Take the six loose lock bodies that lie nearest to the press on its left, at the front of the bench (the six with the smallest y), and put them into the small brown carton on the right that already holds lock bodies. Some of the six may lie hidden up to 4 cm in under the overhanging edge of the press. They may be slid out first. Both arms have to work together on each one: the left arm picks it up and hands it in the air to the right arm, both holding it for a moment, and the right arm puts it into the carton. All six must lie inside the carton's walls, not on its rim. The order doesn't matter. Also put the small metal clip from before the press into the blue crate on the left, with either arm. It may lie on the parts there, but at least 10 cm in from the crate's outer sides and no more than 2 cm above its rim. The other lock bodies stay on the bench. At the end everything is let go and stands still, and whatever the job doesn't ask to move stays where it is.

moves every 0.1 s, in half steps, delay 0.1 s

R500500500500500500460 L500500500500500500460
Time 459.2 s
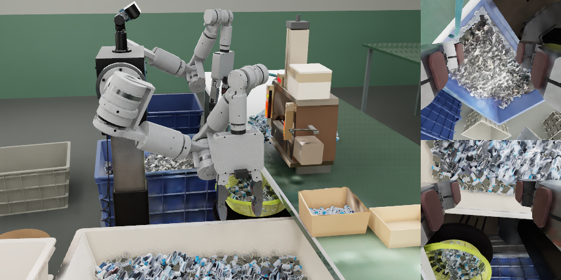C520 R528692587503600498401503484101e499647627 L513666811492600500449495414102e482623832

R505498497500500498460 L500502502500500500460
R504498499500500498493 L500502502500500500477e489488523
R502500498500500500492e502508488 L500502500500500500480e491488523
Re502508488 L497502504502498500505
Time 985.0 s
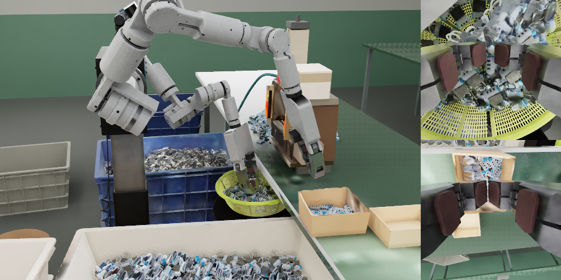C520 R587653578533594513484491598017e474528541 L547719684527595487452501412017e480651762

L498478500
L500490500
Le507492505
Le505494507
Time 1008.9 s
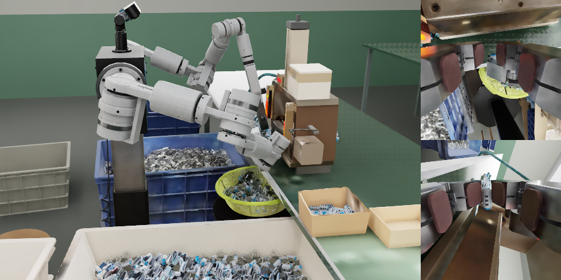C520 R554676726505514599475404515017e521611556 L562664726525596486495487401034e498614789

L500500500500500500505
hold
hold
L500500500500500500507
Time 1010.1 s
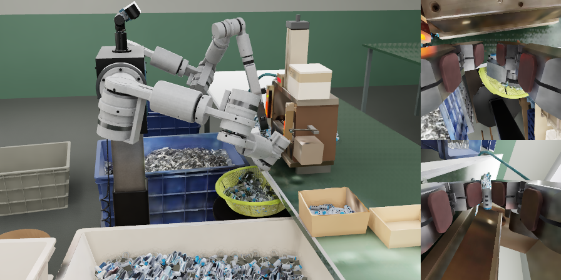C520 R554676726505514599475404515017e521611556 L562664726525596486495487401036e498614789

hold
hold
L500500500500500500505
hold
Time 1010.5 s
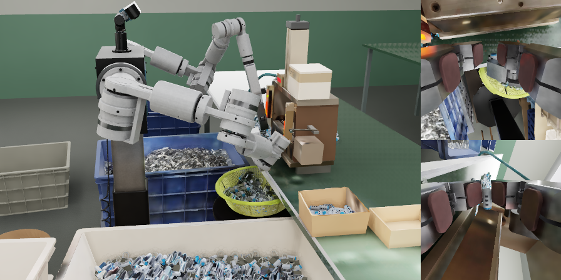C520 R554676726505514599475404515017e521611556 L562664726525596486495487401038e498614789

hold
hold
L500500500500500500505
L500500500500500500506
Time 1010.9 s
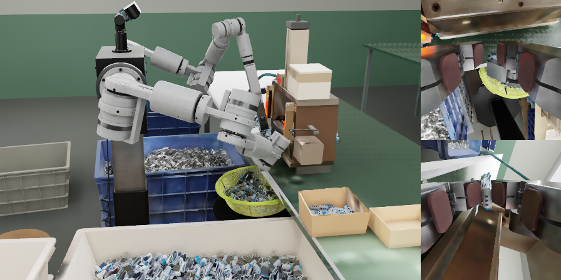C520 R554676726505514599475404515017e521611556 L562664726525596486495487401037e498614789

hold
hold
L500500500500500500505
hold
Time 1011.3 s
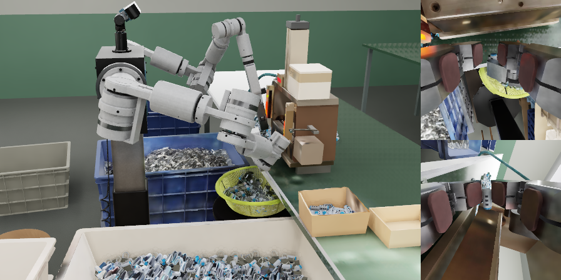C520 R554676726505514599475404515017e521611556 L562664726525596486495487401039e498614789

hold
hold
L500500500500500500509
hold
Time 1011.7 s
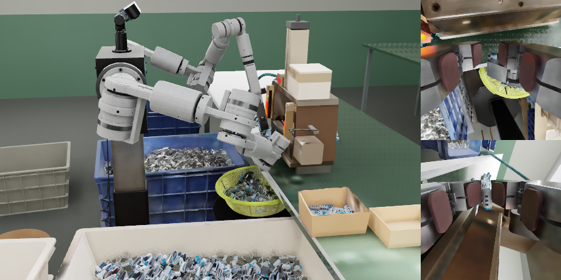C520 R554676726505514599475404515017e521611556 L562664726525596486495487401040e498614789

hold
hold
L500500500500500500506
hold
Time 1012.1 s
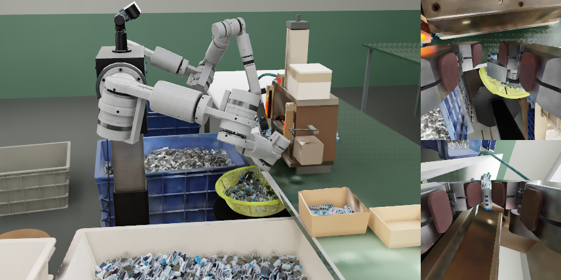C520 R554676726505514599475404515017e521611556 L562664726525596486495487401040e498614789

hold
L500500500500500500505
hold
hold
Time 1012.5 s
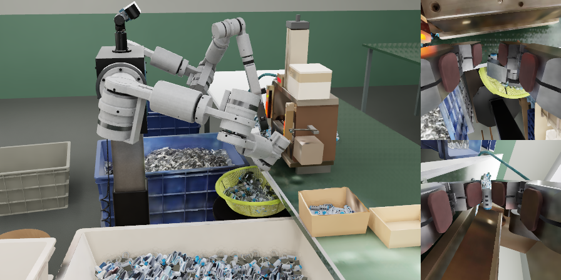C520 R554676726505514599475404515017e521611556 L562664726525596486495487401039e498614789

R496500497e500494498
R489498490494494497500e503476496 L500500500500500500507
R479498477489486494500e503450494
R476494458483482489500e503424492
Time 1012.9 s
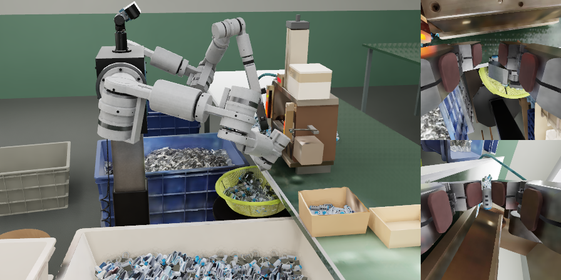C520 R552676725502517599473405517017e521607555 L562664726525596486495487401038e498614789

R479502438476482486500e497400490
R485512411468480485500e490382486 L500500500500500500509
R501520381460482486500e478372485
R524522350452488485500e464364481
